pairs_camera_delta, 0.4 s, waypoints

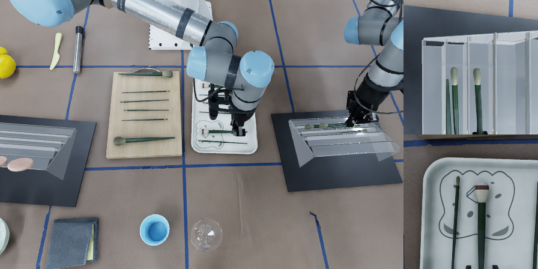R 107 -23 853, -5 41 91, -3 -91 41, 27. L 468 -37 816, -4 63 77, 11 77 -63, 7. Camera 808, 6 -41 -91

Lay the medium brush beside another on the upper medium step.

R: position x=-1 y=+0 z=+1 rotation rx=-0.2 ry=-0.4 rz=+1.1 grip=+1 | L: rotation rx=-0.1 ry=-0.1 rz=-0.1 grip=-7
